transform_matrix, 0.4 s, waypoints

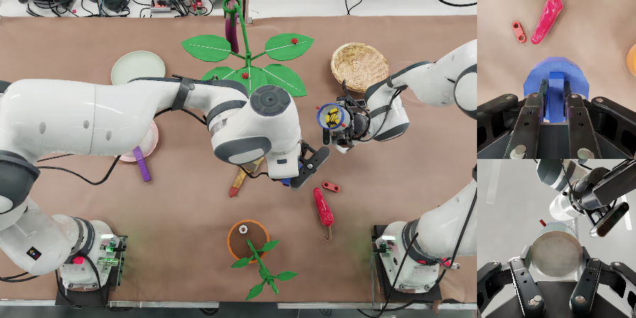R 277 -231 376, -27 56 78, -94 0 -33, 65. L 172 -120 268, -7 -27 -96, -71 69 -14, 15. Camera -84 17 1053, 35 1 -94, 0 -100 -1
right matrix: 0.186 -0.944 -0.272 0.277 0.825 0.000 0.564 -0.231 -0.533 -0.330 0.779 0.376; gripper: 0.065
left matrix: -0.699 -0.712 -0.070 0.172 -0.674 0.688 -0.270 -0.120 0.240 -0.141 -0.960 0.268; gripper: 0.015

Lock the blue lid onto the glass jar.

right matrix: 0.186 -0.944 -0.272 0.277 0.826 0.000 0.564 -0.231 -0.533 -0.330 0.779 0.376; gripper: 0.024
left matrix: -0.276 -0.961 -0.018 0.169 -0.868 0.257 -0.425 -0.122 0.413 -0.101 -0.905 0.397; gripper: 0.000
